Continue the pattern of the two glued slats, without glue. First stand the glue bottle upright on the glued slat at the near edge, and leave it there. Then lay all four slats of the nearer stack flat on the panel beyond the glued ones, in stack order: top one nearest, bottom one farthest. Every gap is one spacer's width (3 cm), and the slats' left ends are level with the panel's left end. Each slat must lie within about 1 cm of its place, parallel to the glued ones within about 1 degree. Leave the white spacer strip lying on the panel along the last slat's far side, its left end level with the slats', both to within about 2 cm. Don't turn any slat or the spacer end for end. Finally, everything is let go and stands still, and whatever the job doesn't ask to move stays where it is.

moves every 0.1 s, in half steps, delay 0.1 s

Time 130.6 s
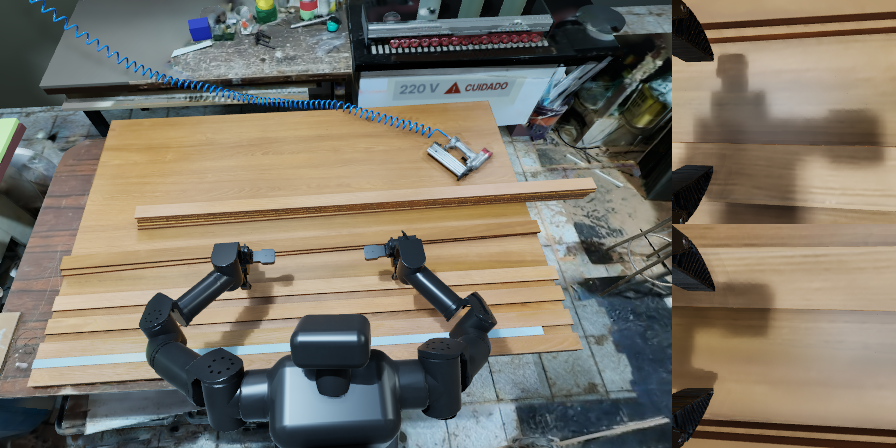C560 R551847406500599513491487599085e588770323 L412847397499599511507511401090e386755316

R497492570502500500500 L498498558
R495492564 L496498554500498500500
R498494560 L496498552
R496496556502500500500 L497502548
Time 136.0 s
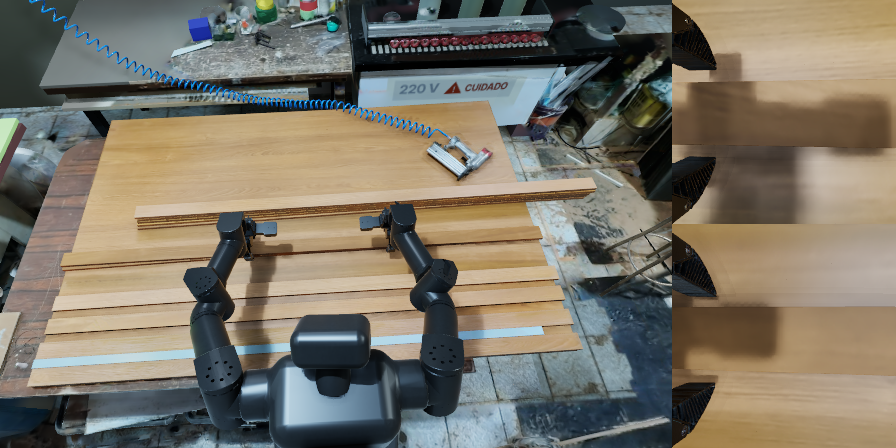C560 R549849433500599511494489599077e561757346 L411850425499599511506511401078e414753338

Re492496503
Re492496503
Re492496503
Re492496503
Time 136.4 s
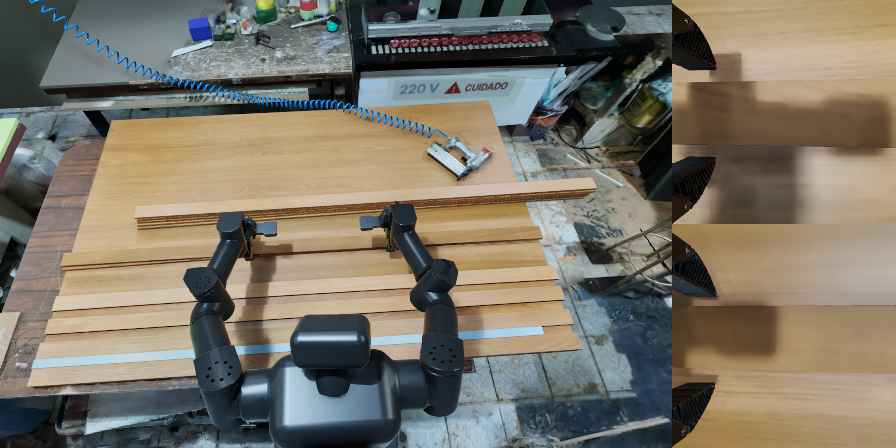C560 R549849434500599511494489599077e561757346 L412850425499599511506511401078e414753338

Re492496503
R500502498498500500500e492494503
R500500494e492494503 L500498498
R502498498498500500473 L500498498498500500471
R500500498498500500473e492496503 L500502498498502500471e508498505
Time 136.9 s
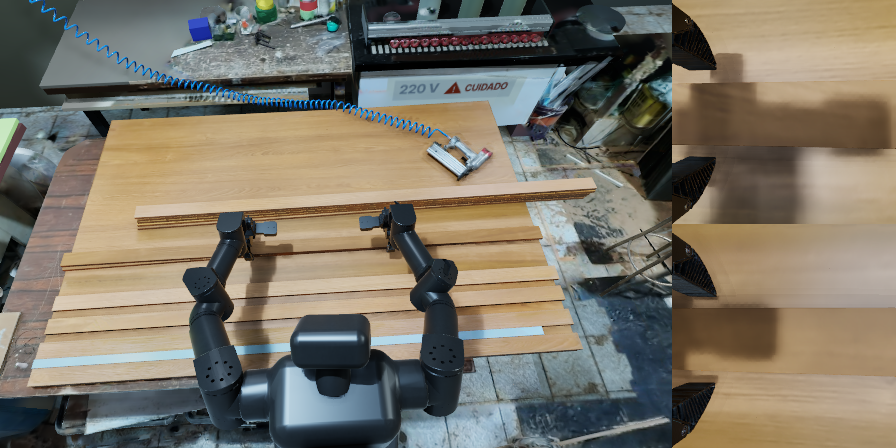C560 R548849433500599510494490599074e561757346 L411849425499599511506511401075e413753338

R500500500498500500479 L500500502500500500478
R498498500500500500491 L498500502500500500492
R500500500500500500494 L498500500500500500494
R498500500500500502494 L498500500500500500494
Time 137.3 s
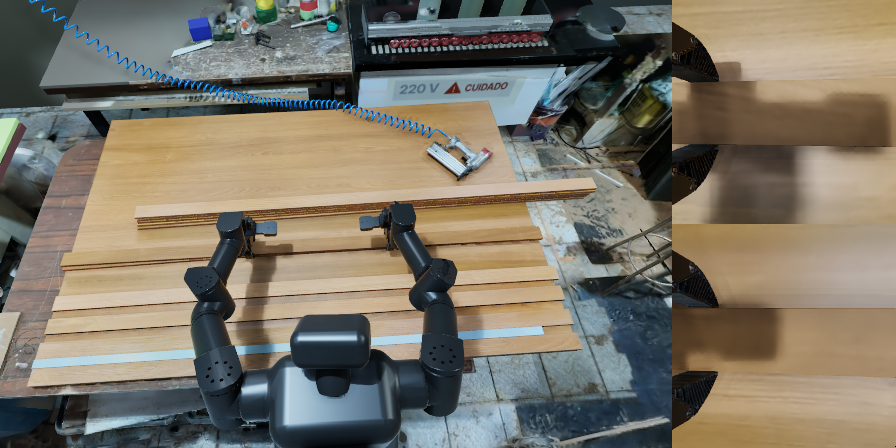C560 R549849433500600510494490599056e561757346 L412849425499599511506511401056e414753338

R500500500500500500494 L500500500500500500494
R500484498500500500504 L500484498500500500504
R500470494 L500470494
R500476500 L502476500
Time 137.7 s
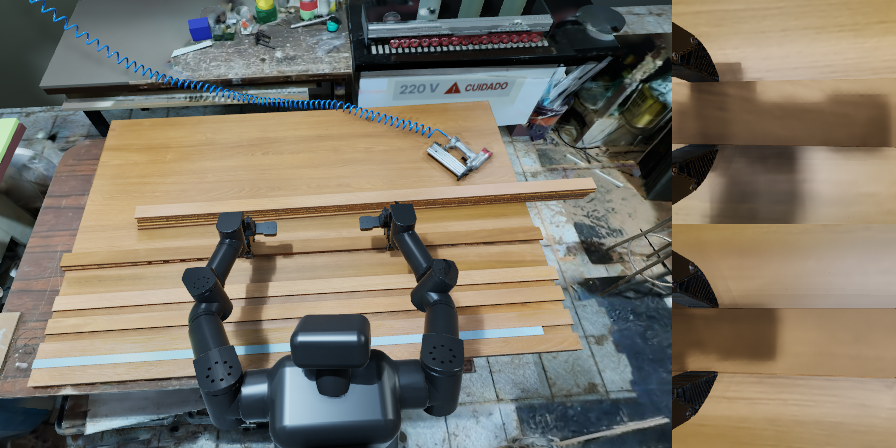C560 R548848432500600509494491599056e562757346 L411848424499599510506510401056e412753337

R502490502 L502490504
R502498502 L502494502
R502496504 L502494502
R502496504 L502496504
